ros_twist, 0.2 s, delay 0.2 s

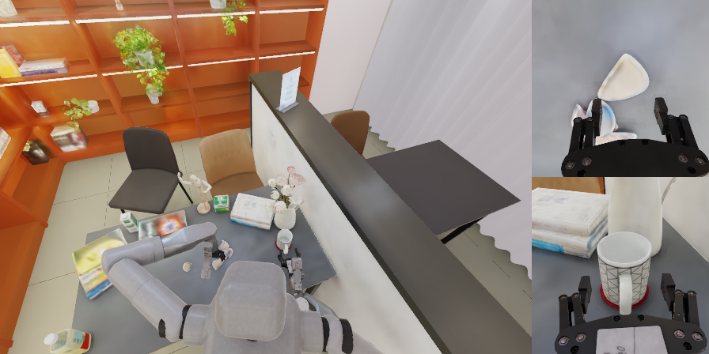R 351 -129 123, 97 17 -16, 17 -98 1, 69. L 323 229 47, 0 0 -100, 0 100 0, 52. Camera -97 -16 1176, 66 2 -75, 7 -100 3

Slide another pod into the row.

right_twist: {linear: {x: 0.000, y: 0.000, z: 0.000}, angular: {x: 0.00, y: 0.00, z: 0.00}}
right_gripper: {position: 0.070}
left_twist: {linear: {x: 0.000, y: 0.000, z: -0.025}, angular: {x: 0.00, y: 0.00, z: 0.00}}
left_gripper: {position: 0.053}
